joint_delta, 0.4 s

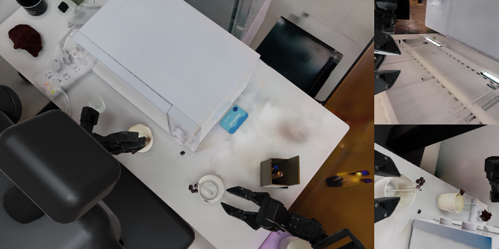R joints 75 -134 0 -79 -59 -66 41, 286 -227 144, -32 77 -56, 93 37 -2, 35. L joints 44 43 -33 -130 99 -3 -49, 201 35 296, 69 -56 45, -21 44 87, 27. Camera 165 -182 1124, 18 19 -97, 72 -69 0

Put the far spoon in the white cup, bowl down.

R470529524541414465619515 L500500500500500500500501
